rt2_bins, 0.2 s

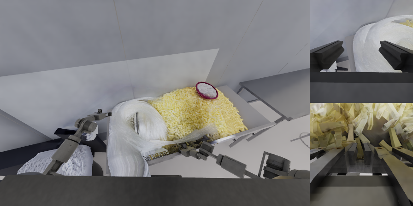R 462 -234 27, 45 16 -88, 34 -94 1, 13. L 697 467 257, 74 -1 -68, 0 -100 1, 74. Base. Camera 109 3 1048, 67 1 -74, 1 -100 0

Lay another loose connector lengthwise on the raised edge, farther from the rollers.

0 128 131 131 129 128 129 239 128 128 128 128 128 128 0 128 128 128
